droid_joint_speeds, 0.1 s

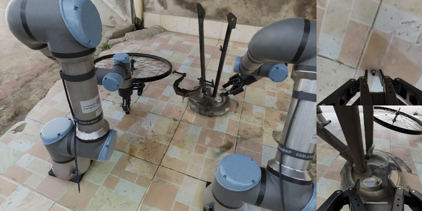R joints -92 -121 -98 -60 136 -103, 593 -276 93, -8 72 -69, 99 11 0, 71. L joints -85 -94 -139 -37 90 81, 378 211 16, 0 0 -100, -97 -24 0, 32. Camera -400 -177 768, 74 21 -64, 27 -96 0

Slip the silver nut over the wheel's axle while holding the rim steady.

[0.00, 0.00, 0.00, 0.00, 0.00, 0.00, 0.19, 0.00, 0.00, 0.00, 0.00, 0.00, 0.00, 1.00]
